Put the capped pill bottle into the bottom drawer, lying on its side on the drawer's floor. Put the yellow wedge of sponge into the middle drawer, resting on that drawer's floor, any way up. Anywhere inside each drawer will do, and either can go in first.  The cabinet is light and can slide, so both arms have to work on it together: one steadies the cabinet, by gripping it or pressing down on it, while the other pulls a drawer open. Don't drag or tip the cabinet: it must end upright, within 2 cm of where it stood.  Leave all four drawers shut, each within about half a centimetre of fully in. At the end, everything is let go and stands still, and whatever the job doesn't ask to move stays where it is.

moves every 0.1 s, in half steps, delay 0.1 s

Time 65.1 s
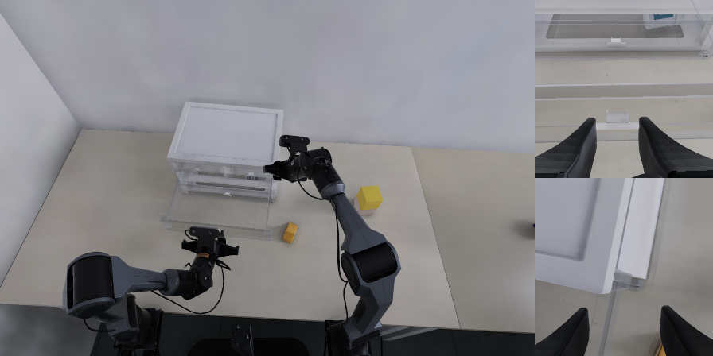C558 R519700376475588539597524509050 L467729342508557581599501490029

R514510459487516513500
R514514459487518513500
R514518455484518511500
R510514462486518511500
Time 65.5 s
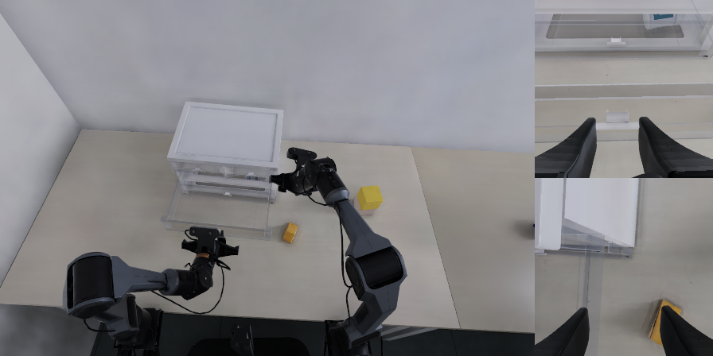C558 R523708368476593529597526496050 L467729342508557581599501490029

R508516460486518511500
R510520456484520509500
R508518462486518509500
R508520460486518509500
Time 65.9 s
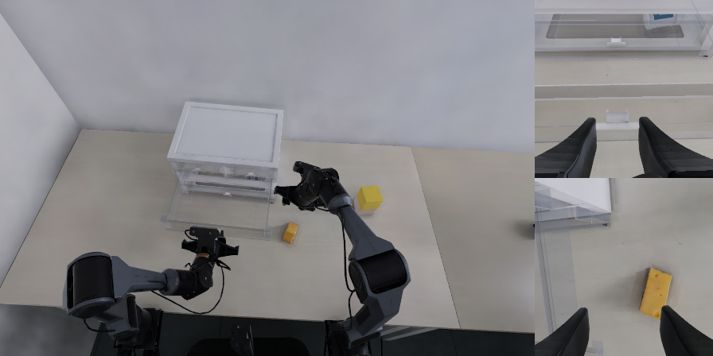C558 R527717359478596518595525483050 L467729342508557581599501490029

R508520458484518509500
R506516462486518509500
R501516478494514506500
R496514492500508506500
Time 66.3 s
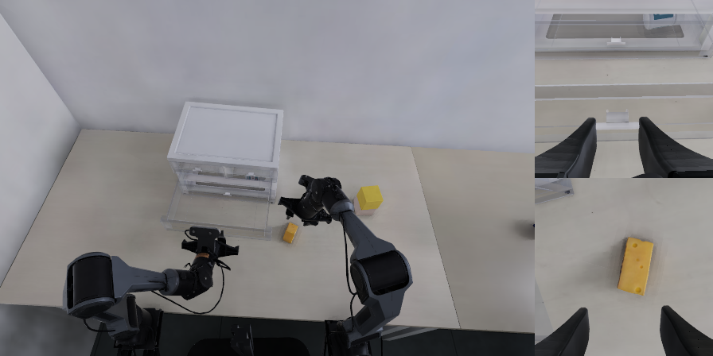C558 R530725350479598507593522471050 L467729342508557581599501490029

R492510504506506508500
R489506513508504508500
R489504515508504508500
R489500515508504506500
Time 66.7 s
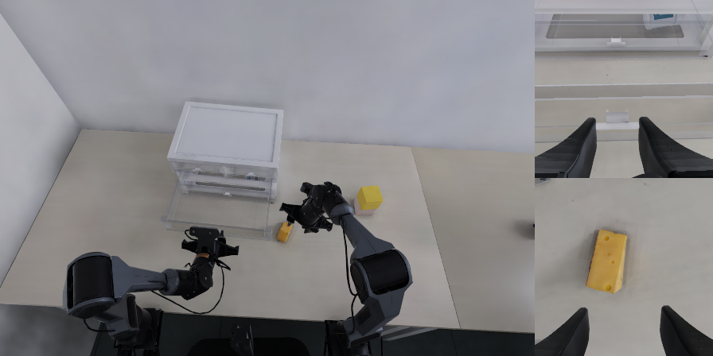C558 R531730348479598504592521467050 L467729342508557581599501490029

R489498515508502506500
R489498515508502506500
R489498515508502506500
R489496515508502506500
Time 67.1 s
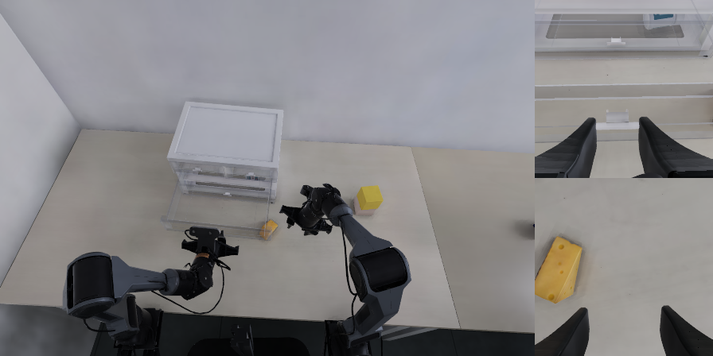C558 R531733347479598504592521466050 L467729342508557581599501490029

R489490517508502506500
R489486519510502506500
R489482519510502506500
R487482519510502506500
